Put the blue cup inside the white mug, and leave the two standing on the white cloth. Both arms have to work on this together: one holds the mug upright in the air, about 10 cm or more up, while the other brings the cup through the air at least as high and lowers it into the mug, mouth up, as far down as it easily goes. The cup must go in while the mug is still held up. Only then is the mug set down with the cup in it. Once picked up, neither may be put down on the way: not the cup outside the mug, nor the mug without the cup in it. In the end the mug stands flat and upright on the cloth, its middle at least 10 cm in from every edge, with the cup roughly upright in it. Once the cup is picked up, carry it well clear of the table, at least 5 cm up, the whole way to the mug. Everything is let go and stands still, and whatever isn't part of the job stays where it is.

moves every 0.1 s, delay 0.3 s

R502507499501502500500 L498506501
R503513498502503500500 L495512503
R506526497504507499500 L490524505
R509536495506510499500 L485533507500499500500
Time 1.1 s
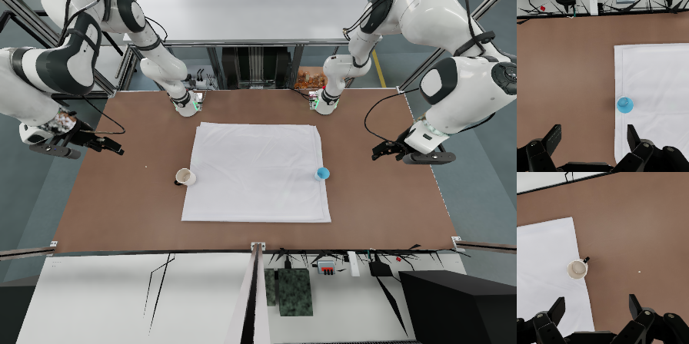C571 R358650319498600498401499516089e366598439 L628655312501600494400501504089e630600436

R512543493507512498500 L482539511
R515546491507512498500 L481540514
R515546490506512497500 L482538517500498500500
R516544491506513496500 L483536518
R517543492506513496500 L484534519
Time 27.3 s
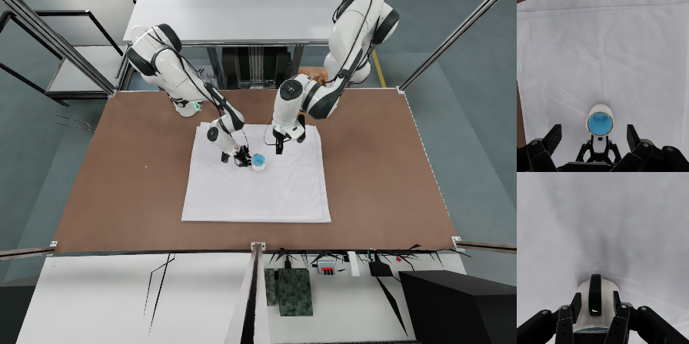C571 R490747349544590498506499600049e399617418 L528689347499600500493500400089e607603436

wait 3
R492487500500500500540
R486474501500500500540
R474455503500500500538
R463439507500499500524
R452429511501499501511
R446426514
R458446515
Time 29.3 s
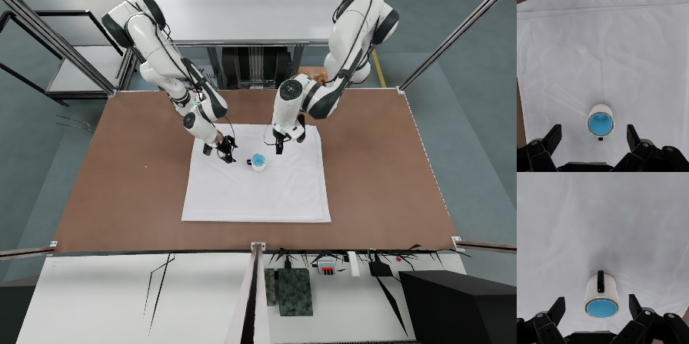C571 R471722350543590498506499600089e386602435 L528689347500600500493500400089e607603436

R501497500
R500497499
R500497499
R500498499
hold
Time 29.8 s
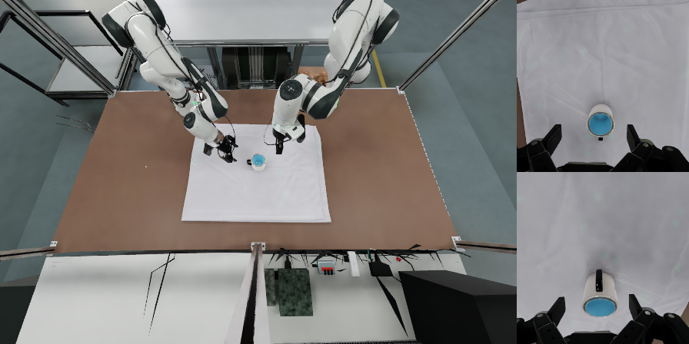C571 R472722350544590498506499600089e386602435 L528689347500600500493500400089e607603436

hold
hold
hold
hold
hold
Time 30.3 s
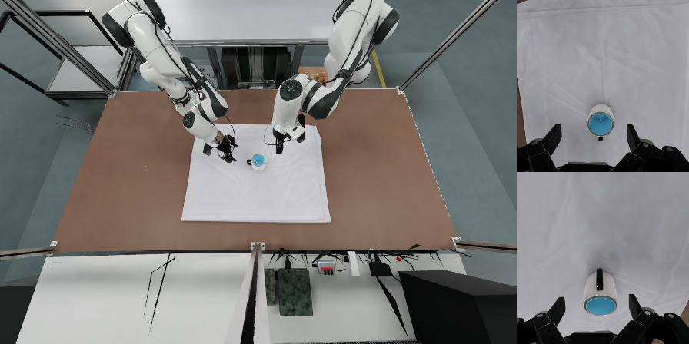C571 R472721350544590498506499600089e386602435 L528689347500600500493500400089e607603436

hold
hold
hold
hold
hold
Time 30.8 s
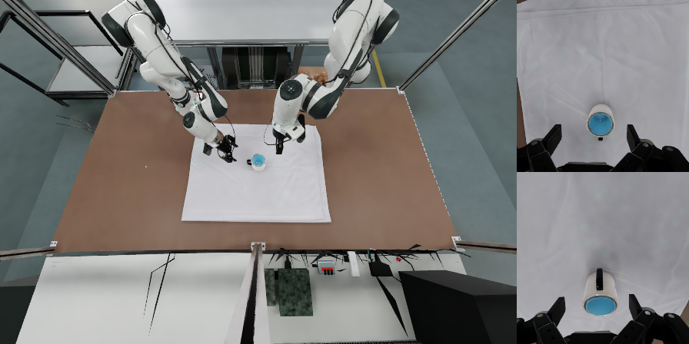C571 R472721350544590498506499600089e386602435 L528689347500600500493500400089e607603436

hold
hold
hold
hold
hold
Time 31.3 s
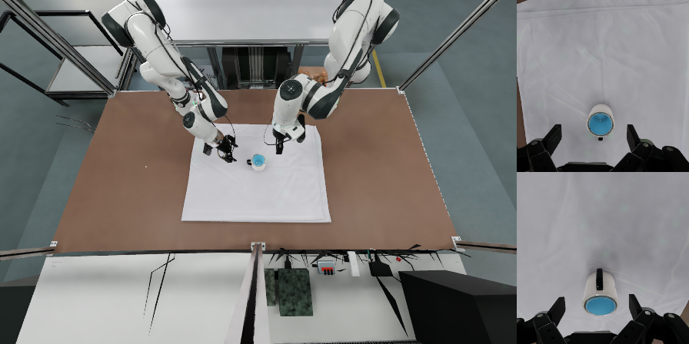C571 R472721350544590498506499600089e386602435 L528689347500600500493500400089e607603436

done
